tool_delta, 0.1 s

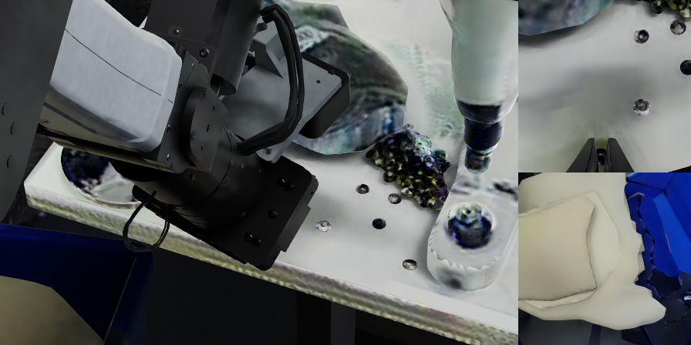R 373 432 160, 32 88 34, 74 0 -68, 98. L -15 737 682, 31 85 43, 79 1 -61, 8. Camera 751, -2 71 70, 100 3 0

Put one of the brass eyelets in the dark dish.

R500500500 L523500472502509502495
